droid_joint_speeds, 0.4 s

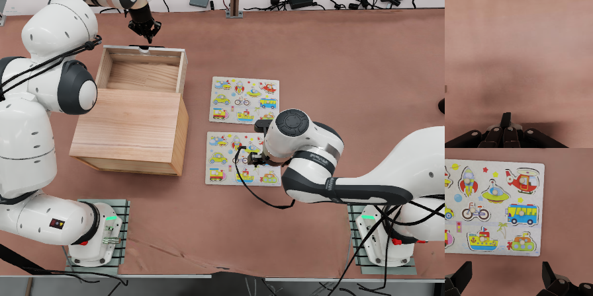R joints 10 -6 57 -144 8 140 61, 179 -103 154, 0 0 -100, -1 -100 0, 88. L joints -14 47 2 -66 -2 108 -8, 715 352 149, -9 1 -100, -8 -100 0, 1. Camera -52 39 1041, 31 2 -95, 0 -100 -2

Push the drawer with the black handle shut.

[-0.01, 0.00, 0.00, 0.00, 0.00, 0.00, 0.00, 0.00, -0.02, -0.24, 0.00, -0.41, -0.01, 0.15, 0.00, 1.00]
